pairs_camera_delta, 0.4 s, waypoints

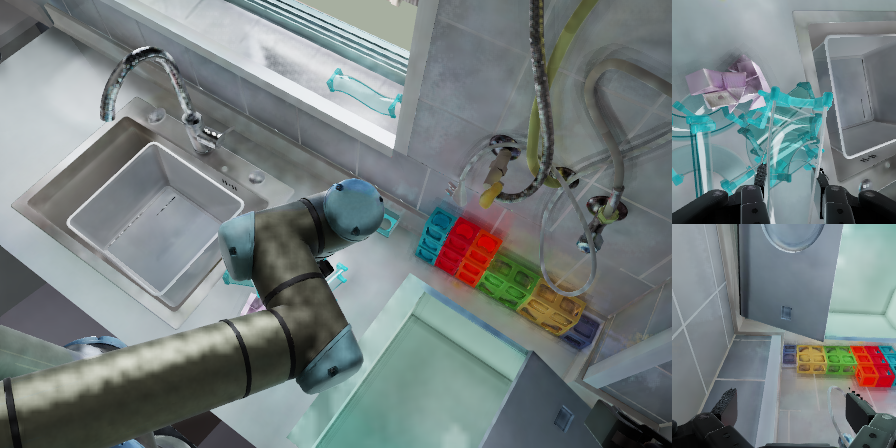R 316 215 483, 30 8 95, -82 -48 30, 88. L -82 48 874, -34 21 92, -61 -79 -5, 38. Camera 1156, 0 -47 -88

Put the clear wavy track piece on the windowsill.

L: position x=-4 y=-133 z=+9 rotation rx=+8.3 ry=+2.2 rz=-30.3 grip=-38
